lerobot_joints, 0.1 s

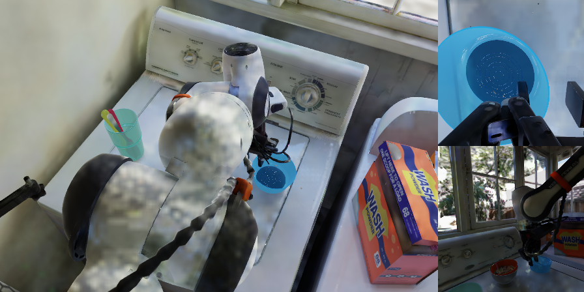R joints -7 37 15 -91 -24 123 18, 683 35 69, -2 -18 -98, -1 98 -18, 34. Camera 112 -155 908, 54 28 -79, 46 -89 0
{"j1.pos": -6.8, "j2.pos": 36.9, "j3.pos": 15.3, "j4.pos": -91.2, "j5.pos": -23.6, "j6.pos": 123.2, "j7.pos": 18.5, "grip.pos": 41}

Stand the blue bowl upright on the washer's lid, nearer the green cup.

{"j1.pos": -6.9, "j2.pos": 38.4, "j3.pos": 14.8, "j4.pos": -91.7, "j5.pos": -24.0, "j6.pos": 126.7, "j7.pos": 19.3, "grip.pos": 40}
